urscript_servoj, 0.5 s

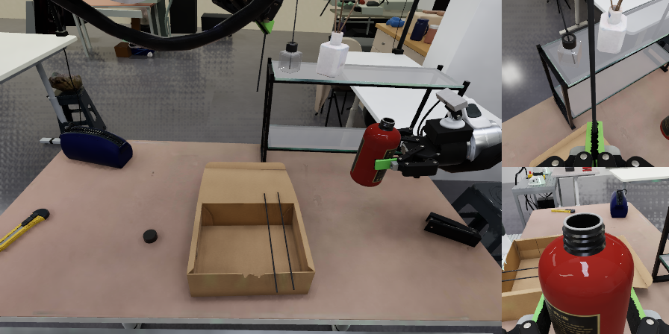R joints 38 -24 -49 -147 64 107 -125, 422 -262 220, 9 97 -23, 100 -9 -1, 70. L joints -28 -19 -13 -116 -1 150 -6, 476 -14 454, 62 -48 -63, -56 -83 8, 2. Camera -54 20 554, 78 -3 -62, 0 -100 4
servoj([0.6661, -0.4122, -0.8611, -2.5615, 1.1084, 1.8719, -2.1877]) # right
rq_move(51) # right
servoj([-0.4869, -0.3243, -0.2302, -2.0297, -0.0226, 2.6140, -0.1102]) # left
rq_move(248) # left

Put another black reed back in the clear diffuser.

rq_move(169) # right
servoj([-0.5750, -0.2590, -0.1323, -1.9940, -0.1096, 2.8874, 0.1333]) # left
rq_move(254) # left
